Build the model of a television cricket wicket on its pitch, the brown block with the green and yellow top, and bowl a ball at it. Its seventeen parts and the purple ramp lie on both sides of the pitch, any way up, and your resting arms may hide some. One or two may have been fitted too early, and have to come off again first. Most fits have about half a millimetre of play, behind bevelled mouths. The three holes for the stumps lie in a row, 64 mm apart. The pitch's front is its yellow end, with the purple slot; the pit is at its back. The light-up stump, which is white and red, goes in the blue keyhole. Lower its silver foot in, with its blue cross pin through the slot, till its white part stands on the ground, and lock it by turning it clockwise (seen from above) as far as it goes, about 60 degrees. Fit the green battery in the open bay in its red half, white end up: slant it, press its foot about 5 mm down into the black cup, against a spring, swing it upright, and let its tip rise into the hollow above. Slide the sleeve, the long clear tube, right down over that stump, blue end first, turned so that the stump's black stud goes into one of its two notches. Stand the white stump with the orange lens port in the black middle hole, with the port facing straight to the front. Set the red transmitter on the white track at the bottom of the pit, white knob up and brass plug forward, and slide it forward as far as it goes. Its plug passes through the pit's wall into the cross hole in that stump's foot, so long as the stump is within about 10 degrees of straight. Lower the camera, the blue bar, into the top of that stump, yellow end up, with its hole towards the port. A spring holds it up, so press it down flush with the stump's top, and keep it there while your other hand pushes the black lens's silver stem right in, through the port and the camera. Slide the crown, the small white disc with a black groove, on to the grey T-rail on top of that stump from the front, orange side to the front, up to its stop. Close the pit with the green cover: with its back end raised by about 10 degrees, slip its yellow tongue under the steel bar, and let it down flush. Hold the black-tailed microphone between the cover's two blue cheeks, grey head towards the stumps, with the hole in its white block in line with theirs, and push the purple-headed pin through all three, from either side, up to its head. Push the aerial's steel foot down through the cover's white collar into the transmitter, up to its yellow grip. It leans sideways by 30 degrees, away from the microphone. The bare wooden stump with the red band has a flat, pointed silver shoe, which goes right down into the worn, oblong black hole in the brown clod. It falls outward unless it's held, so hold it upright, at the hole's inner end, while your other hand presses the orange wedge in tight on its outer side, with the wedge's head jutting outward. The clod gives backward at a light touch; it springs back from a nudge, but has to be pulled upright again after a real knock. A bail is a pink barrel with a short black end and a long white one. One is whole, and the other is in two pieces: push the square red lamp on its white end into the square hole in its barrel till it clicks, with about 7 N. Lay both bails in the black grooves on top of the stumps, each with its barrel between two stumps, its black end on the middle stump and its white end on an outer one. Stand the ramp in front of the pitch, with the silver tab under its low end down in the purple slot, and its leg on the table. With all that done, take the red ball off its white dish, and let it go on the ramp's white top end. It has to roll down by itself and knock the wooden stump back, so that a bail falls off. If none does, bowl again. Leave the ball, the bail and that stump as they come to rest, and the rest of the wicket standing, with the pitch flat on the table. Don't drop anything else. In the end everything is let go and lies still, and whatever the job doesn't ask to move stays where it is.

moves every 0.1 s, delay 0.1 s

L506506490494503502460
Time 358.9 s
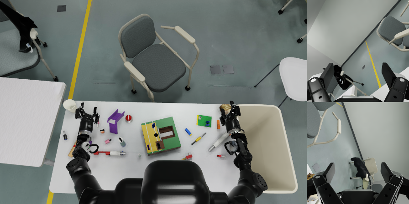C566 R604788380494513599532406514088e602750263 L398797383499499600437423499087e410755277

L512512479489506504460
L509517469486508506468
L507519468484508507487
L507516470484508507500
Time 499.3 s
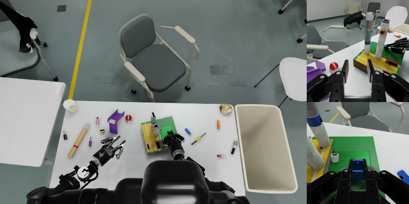C566 R522823346481550584597499523021e574765253 L452793327562528573424500565036e384734245

L478512499492495503500
R500501499500500500514 L478510499492495503500
R500501499500500500510 L470512499489493504500
R500501500500500500507 L472511499490494504500
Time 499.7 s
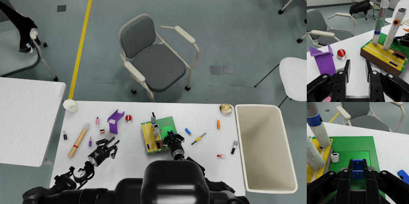C566 R522824346481551584597499523026e574765253 L442798327554540574418505557031e383729245

R502493492 L472511499490494504500
R504487483 L469513500488493504500
R505489485 L475510501490494504500
R507490486500496497500 L476509502490493504500
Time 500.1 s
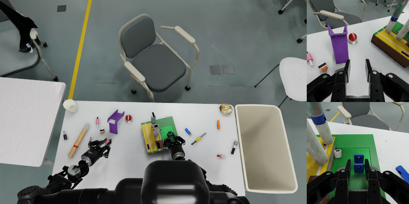C566 R522822341480551584597500523030e577765249 L430804326544555571412510547031e381723246

R508488484500492495500 L472511503487491505500
R511491488500488492500 L469513503486490506500
R510494493499484491500 L470513503486490506500
R514494497500484490500 L470515501486490506500
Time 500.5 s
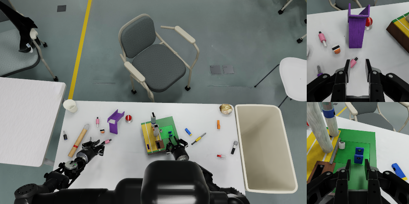C566 R525819334471556578591492540030e587762247 L418811325529574561406512531031e380720247

R517494498500485490500 L469515502487490506500
R513496499500490493500 L480509503493494504500
R513495500501490493500 L481510503493494503500
R514496497500486492500e521485506 L475518499489491504500
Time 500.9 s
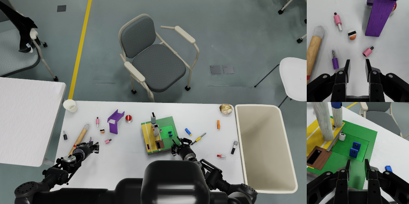C566 R529818332465560572583484554030e597757250 L408816324518583552402509520031e380720249

R514496501500490493500 L480512502492493503500
R518496501500490493500 L485513503491493503500
R520494498500485492500 L480518501488490505500
R529495499500484489500 L484520504487489505500
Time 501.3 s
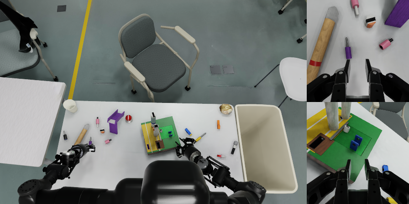C566 R535817330458565563569478569030e604751253 L398823323507592539400504506031e381724252

R529495499500484489500 L490520505487489505500
R529495499501483489500 L499510508493494502500
R528494499501483489500 L505502507e501497513
R529494500500484489500 L502500503e498489510
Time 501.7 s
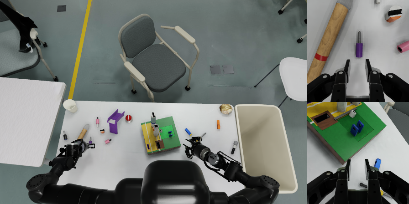C566 R547817327454574549543470585030e614739258 L395831323498597525400499494031e384731258

R529494501500484489500 L498495507
R529495501500483489500 L498496506
R528495500500483489500
R528494501500484489500
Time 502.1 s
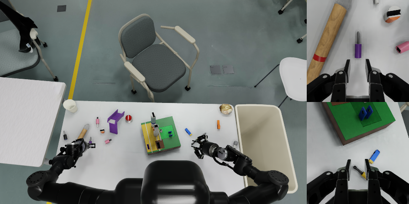C566 R558816325456582536516468593030e618729262 L395830324498597526400499494031e384729261

R527494500500484489500 Le499492505
R527494501500484489500 Le499491507
R526494500500483489500 L498495506
R525495501500483489500 L499496504
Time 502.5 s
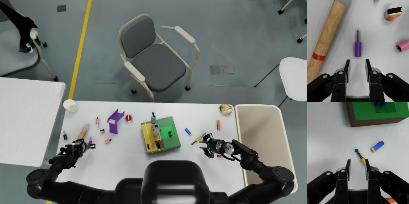C566 R567815323461589525492469595030e620723265 L395830324498597525400499495031e384728262

R523495501499484489500e499480514
R524495500499484489500e498479515
R525494502500483489500
R526496501499484489500 Le500494505
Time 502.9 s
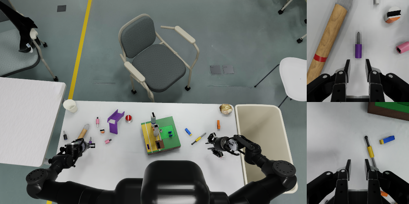C566 R579814321473595513462477589030e620715270 L394829324498597526400499494031e384727262

R526497500499484489500 Le500493506
R529499499499483489500e496485512 L500496506
R531500499498483489500e495484512 L500498504
R533500502499484489500
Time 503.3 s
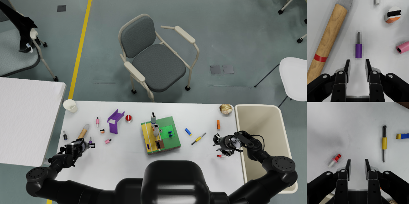C566 R590814319485599506441486580030e619712273 L394829324497597526400499494031e383725264

R531502500499484489500
R532506497498485490500
R532507498498487492500e494494510
R529507499498490493500e493493511
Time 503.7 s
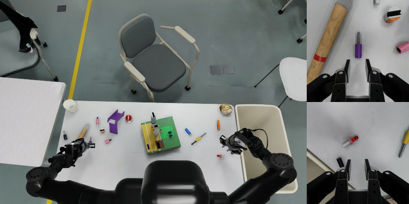C566 R604816318499600501424499566030e617710276 L394830324498597526400499494031e383725264

R527506502499489493500 Le500494505
R522508501498490494500 Le500494506
R519508498498492495500 L499496506
R512506499499494497500 L500497504
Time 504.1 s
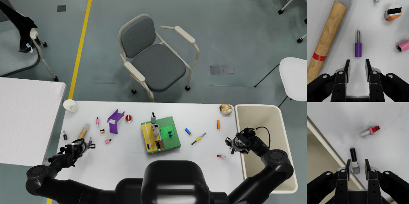C566 R616820318510600499417509555030e615709279 L395830324498597526400499495031e384724265

R509507498499495497500e493498510
R507507499499494497500e491499512
R505505504499494497500
R504504503499496498500
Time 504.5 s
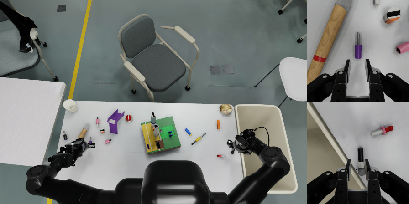C566 R620822316515599498414514548030e613710281 L395830324498597526400499494031e384724265

R503505500499497498500
R503505499499497498500
R503504500500497499500
R503504501500497499500 Le500495504
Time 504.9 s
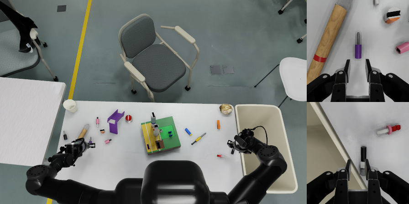C566 R622824316518598497412517545030e612711283 L395829324498597526400499494031e384724265

R503503501e494499507 Le500495504
Re494498506 L500497505
R499499504 L501499503
R498499502
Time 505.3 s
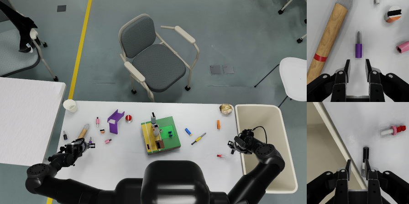C566 R623825316519598497412518543030e611711284 L394830324497597525400499494031e384723266

R498499502
R498499502
hold
hold
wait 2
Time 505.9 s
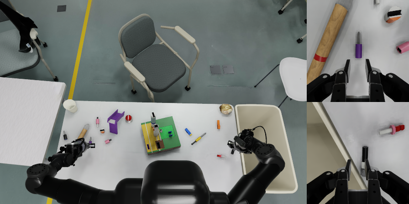C566 R623825317519598498412518543030e610712284 L394830324497597526400499494031e384723266

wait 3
R493511501500499500500 L500509502
R488520501 L500516503500501500500
R490517500 L502515500
R496515500 L501513499
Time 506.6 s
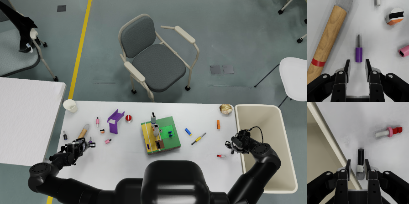C566 R620830317519598498411518542030e608715286 L394833326498596527400499495031e385726268

R501515501 L500511500
R500515499 L501510500
R500512499 L501509499
R500509499 L500507499
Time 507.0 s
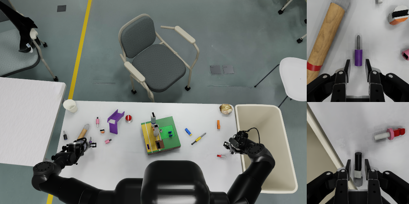C566 R620836317519598498411518542030e606720286 L394837327498596527400499495031e386729269

R501507499 L500506498
R501507499 L500506499
R501507499 L500507499
R501507499 L500507498
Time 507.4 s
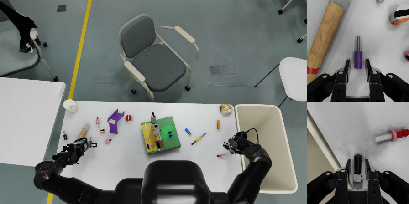C566 R621838317519598498411518542030e604723286 L394839328498596526400499495031e387730270

R501507499 L501506498
R500504499499499500471 L500504498500500500469
R499501500499499500471 L500502498500500500469
R500500500500500500484 L499502497499500500482
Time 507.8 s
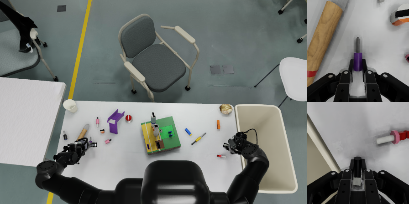C566 R621840317519598497411518541017e603725287 L395840328498596527400499495017e388731270

R500501500500500500486 L499502497499500500486
R500501500500500500486 L499502497499501500486
R500500500500500500486 L499502496499501500486
L500502496
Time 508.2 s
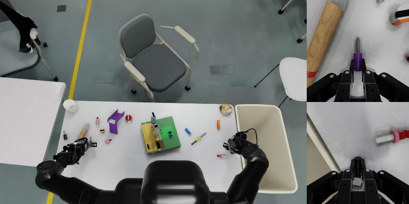C566 R621840317519598498411518541016e603725287 L395840328499596527400500496015e388731270

L500502496
L499502496
L499502496
L500502496
L500502496
L499502496
L499502496
L500502496
L500502496
L499502496
L499502496
L500502496
R500488500 L500489496
R500475500 L499477496
R499472504501493501490 L504470500500499499490
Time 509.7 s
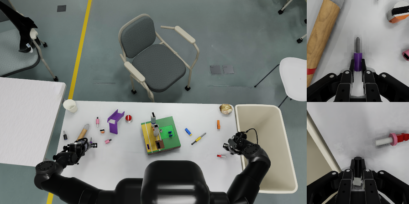C566 R620836316519598496411519541016e605721286 L396836327500597526400500496015e386729269

R498476505500486503490 L511470501501498497490
R494482504499486503490 L523478500501497493490
R492485505499488502490 L527484498500496492490
R490487504500488503490 L531487497500497491490
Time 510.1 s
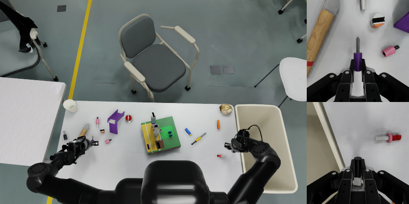C566 R619828317516599499404516524016e608713286 L403828327506596527401508493015e384723267

R490488504500488503490 L531489496500497491490
R490488504499488502490 L531491495500497490490
R488487505500488502490 L533492493500497489490
R492491504500493502490 L520495495500498494490
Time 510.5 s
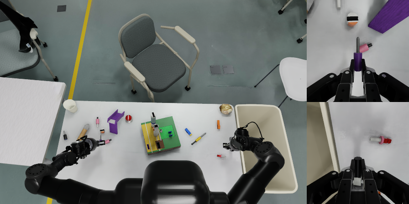C566 R614823319513599501401513504016e609708286 L419822326521594528404525488015e383722266

R492491503500493502490 L521497493500498494490
R489489504500489501490 L528495493500496491490
R486486504500488502490 L534494490500496489490
R491491504500493502490 L521497494500498493490
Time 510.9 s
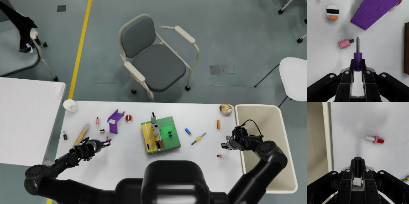C566 R610820320510599501401510492016e609705286 L428820324529591530407534485015e383723265

R492491504500493501490 L522498492500499494490
R488489503500489501490 L530497493500497492490
R484486504501487502490 L538496490500497490490
R491491503500493501490 L523498493500499494490
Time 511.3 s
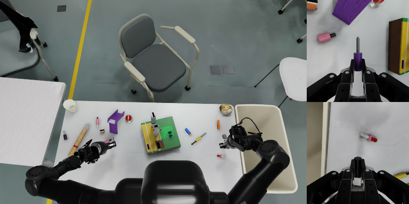C566 R606816321508600502403509478016e609701286 L439818322537587532412544482015e384725264

R491491503500493501490 L523499492499499494490
R487489504500489501490 L530498493500498493490
R483487505500488502490 L539498490500498491490
R490491504501493501490 L525500492500498494490
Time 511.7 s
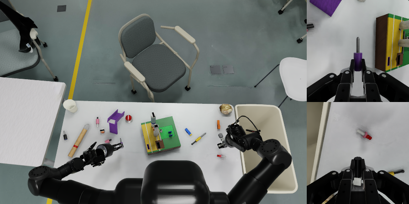C566 R601812322506600503407507465016e609698286 L451817321545583535417553481015e385728265

R489491503501492501490 L524500493499499496490
R485489504500489501490 L530500493500499495490
R481487505500488502490 L539498492500499493490
R488492504501492501490 L525501492499499496490
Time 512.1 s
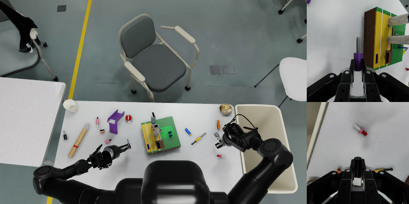C566 R596808323504600504412505452016e608695286 L462816319550579537422559479015e387733266

R488492504501492501490 L526501493500500496490
R483491505500489501490 L531502494500499496490
R479489506500488501490 L539501492500499495490
R487493504501492500490 L526500494500500497490
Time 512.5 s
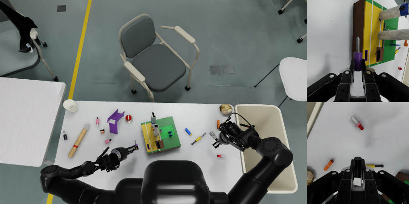C566 R589804324502600505421504439016e606692287 L475816318554575539427564478015e391741267

R486494504501492501490 L527501494499501497490
R482493505500489501490 L531503496500500497490
R477492507501487501490 L539502496501500496490
R485495505501492500490 L526501496
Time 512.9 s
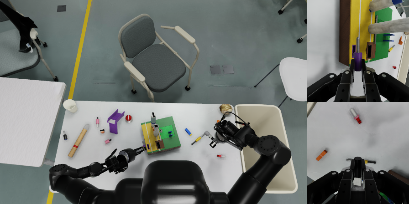C566 R584801326501600505429504430016e604691289 L485817317556572540429567478015e396747269

R484496505500492501490 L526502496500500498490
R479495506500489501490 L531504499500500498490e521513513
R475494509501487501490 L540503498500501497490e526515516
R482496507501492501490 L526499501
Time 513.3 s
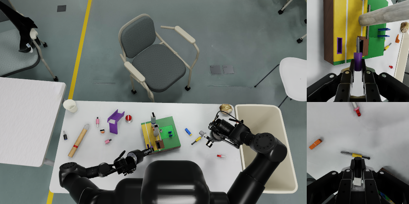C566 R575800327499600505442503419016e600690292 L498818316559570541431570478015e405754273

R482498507501492500490 L526501501
R478499508501489500490 L530505502501500500490
R472499509501487501490 L540502502
R482499506501492501490 L526501500
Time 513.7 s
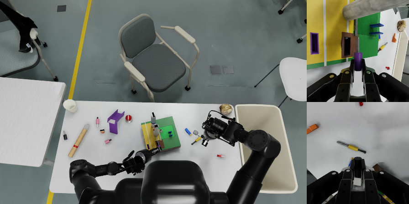C566 R569799329499600505451504413016e596690295 L508819317559569541432570479015e413758276

R479501507501491500490 L526501503501502499490e521502514
R472503510501487500490 L530505506e528502517
R468503511501487501490 L534501508
R469506511501487500490 L529501509501502500490
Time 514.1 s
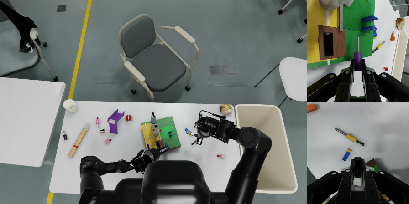C566 R560800332498600506465505406016e589691298 L519821319560569542432571481015e423760281

R466509512501485500490 L523503510501502501490
R469509509500487500490 L518502511501502501490
R471511509500487499490 L510500505e510494512
R470515510500485499490 L503499501e503493510
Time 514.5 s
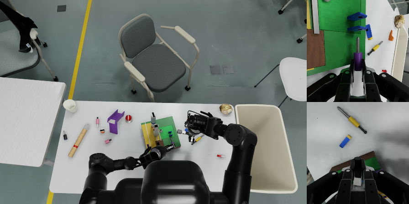C566 R547804338498600506485506401016e577695303 L527822323560569541431570483015e431760284

R473513508500487500490 L500498501
R478513506500488499490
R481513507500488499490
R481513505500489500490 L499502500
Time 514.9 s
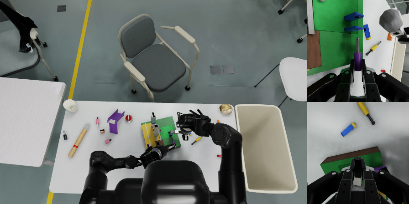C566 R539808341498600506502506400016e568700304 L528821323560569541431571483015e432759287

R486510504500492500490 L499502500e500495507
R490509502500493499490 L499501500e501494508
R492508502500493499490 L499498502
R493508501500494500490
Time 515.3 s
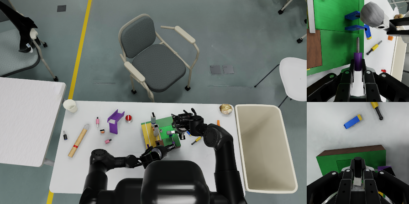C566 R534812342498600505514506401016e562705304 L528822323560569541431570483015e432758288

R494506502500495500490
R495506501500495499490
R494505501500495499490
R494506500499495500490
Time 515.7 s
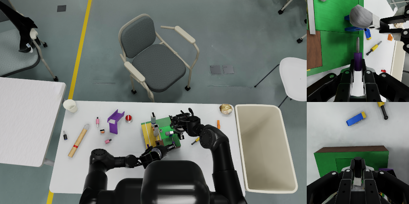C566 R533815343499600505521505402016e559708304 L527822323560569541431570483015e432757288

R496505501500496500490
R498503501
R498500501
hold
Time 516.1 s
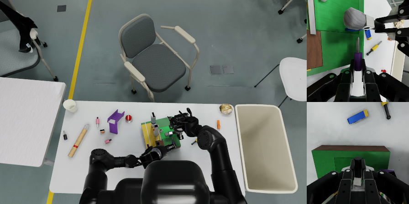C566 R532816343499600505525505403016e557710304 L527822323560569541431570483015e432757288

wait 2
R499500500503500502490
R499501501505501503490
R501502500504502502490
R500503501503502501490
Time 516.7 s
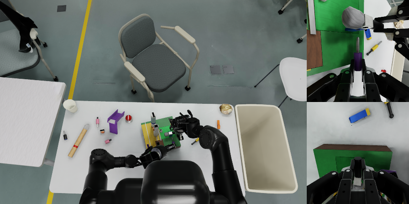C566 R531817343497600509525510404016e559709304 L527822323560569541431570483015e432757288

R500504500
R500505500
R500508500
R499509499
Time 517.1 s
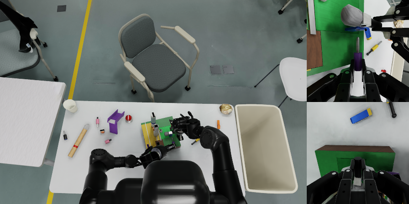C566 R531818344496599512523512403016e559710304 L527822323560569541431570483015e432757288

R499506498
R500506498e504508499
R500507498e504510499
R501505498
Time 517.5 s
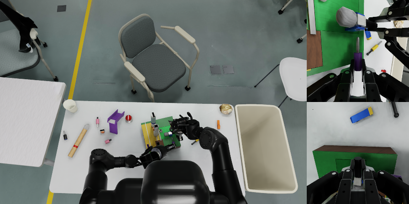C566 R531821344496599512524513404016e559712304 L527822323560569541431570483015e432757288

R501502498
R501501498
R501501498
R501501498
R501501498
R501501498
R501501498
R501501499
R500501499
hold
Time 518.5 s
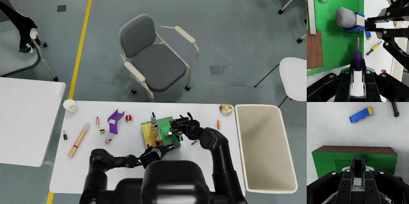C566 R531821344496599512523513403016e560714304 L527822323560569541431570483015e432757288

hold
hold
R500501499498499500490
R500501499497499499490
R500501499496500499490
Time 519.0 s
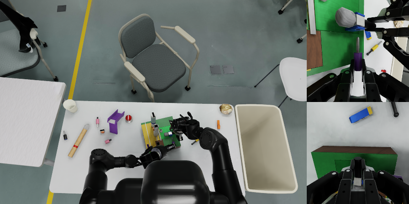C566 R531821344496599510523510403016e559714303 L527822323560569541431570483015e432757288

R500502499496500499490
R500502499
hold
hold
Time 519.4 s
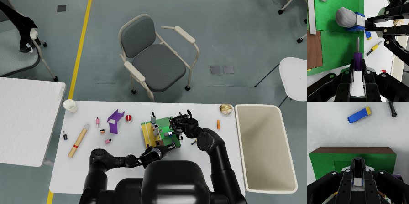C566 R531822344497600507523507403015e557716303 L527822323560569541431570483015e432757288

hold
R501500499
R502500499
R502500499
R502500499
R502500499
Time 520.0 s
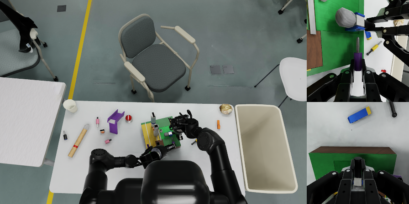C566 R531822344497600507523507403015e557716303 L527822323560569541431570483015e432757288

R502500499
R502500499
R502500499
R502500499
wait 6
L498500502
L496499503500501501490
L496499505
L498499506
L499499507
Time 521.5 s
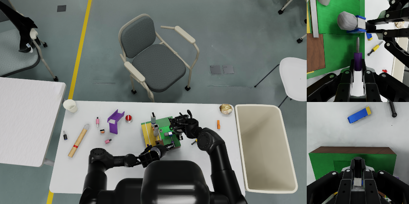C566 R531822344497600507523507403015e558716303 L526822324559570540430569484015e431756289

L499499507
L499499507
L499499507
L500499505
